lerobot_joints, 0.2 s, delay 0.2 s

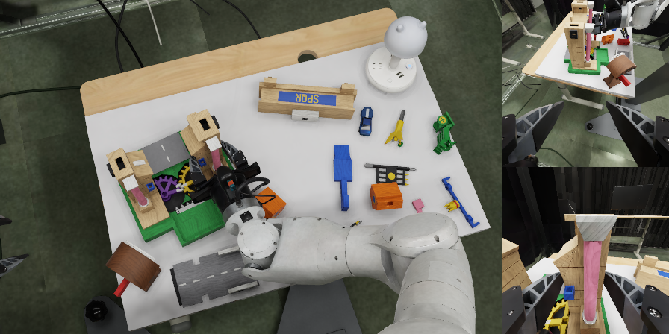R joints -53 -61 -4 -77 56 -27 -48, 493 -58 138, 95 19 -25, 20 -98 -1, 56. L joints 73 -26 -65 -77 -16 3 -72, 390 327 222, 15 -61 -78, -97 -25 1, 69. Camera 83 -37 1230, 31 -8 -95, -26 -96 0
{"right_j1.pos": -53.4, "right_j2.pos": -60.7, "right_j3.pos": -4.3, "right_j4.pos": -76.6, "right_j5.pos": 55.8, "right_j6.pos": -27.1, "right_j7.pos": -48.4, "right_grip.pos": 70, "left_j1.pos": 73.4, "left_j2.pos": -26.0, "left_j3.pos": -65.4, "left_j4.pos": -77.5, "left_j5.pos": -16.3, "left_j6.pos": 2.5, "left_j7.pos": -72.1, "left_grip.pos": 87}

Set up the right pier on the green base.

{"right_j1.pos": -53.5, "right_j2.pos": -60.5, "right_j3.pos": -4.1, "right_j4.pos": -76.9, "right_j5.pos": 56.3, "right_j6.pos": -26.8, "right_j7.pos": -48.1, "right_grip.pos": 86, "left_j1.pos": 73.4, "left_j2.pos": -26.0, "left_j3.pos": -65.4, "left_j4.pos": -77.5, "left_j5.pos": -16.3, "left_j6.pos": 2.5, "left_j7.pos": -72.1, "left_grip.pos": 88}
